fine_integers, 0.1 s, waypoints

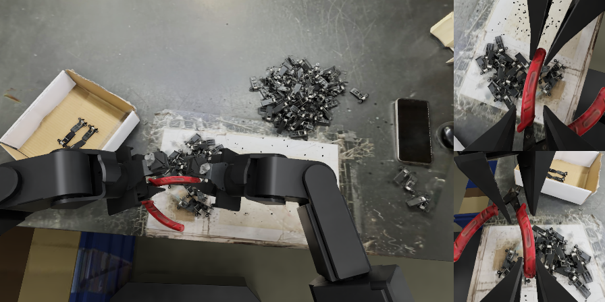R 496 -93 109, 8 80 -59, 100 -9 0, 15. L 490 -20 117, 14 -48 -87, -96 -27 0, 31. Camera 408 -160 600, 29 1 -96, 3 -100 -1
49593,-9298,10947,-17456,-15949,-8858,1461,48976,-2001,11672,22117,-16699,5898,3052

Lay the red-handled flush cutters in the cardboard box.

49589,-9295,10955,-17514,-15944,-8872,0,49154,-1927,10987,22182,-16743,5830,3192
